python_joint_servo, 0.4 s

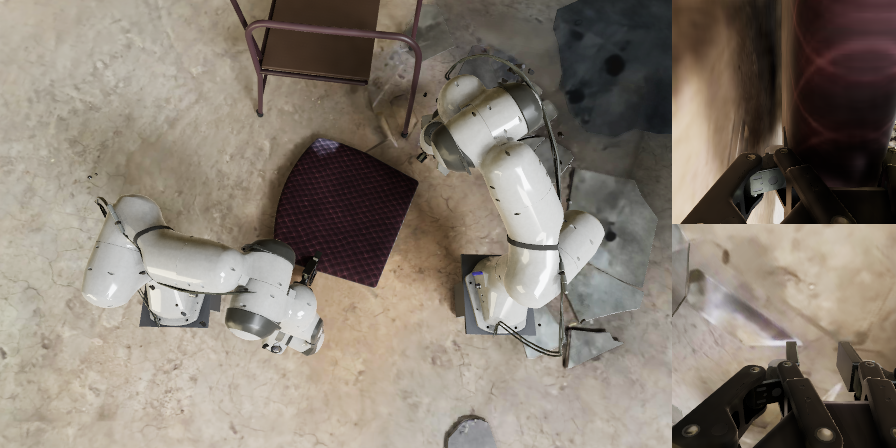R joints 45 52 -30 -117 -104 186 83, 494 -330 -116, 34 -17 -93, -69 63 -37, 37. L joints -102 75 -10 -115 99 87 -100, 94 69 -158, 91 -40 -13, 13 -5 99, 52. Camera -184 -11 1222, 28 1 -96, 2 -100 -1
right.servo_j([0.782, 0.910, -0.525, -2.043, -1.809, 3.240, 1.445])
right.gripper.move(0.037)
left.servo_j([-1.774, 1.303, -0.167, -2.015, 1.731, 1.520, -1.742])
left.gripper.move(0.052)

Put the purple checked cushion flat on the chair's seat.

right.servo_j([0.746, 0.703, -0.678, -2.310, -1.670, 3.260, 1.208])
right.gripper.move(0.089)
left.servo_j([-1.741, 1.091, -0.174, -2.144, 1.564, 1.434, -1.674])
left.gripper.move(0.012)
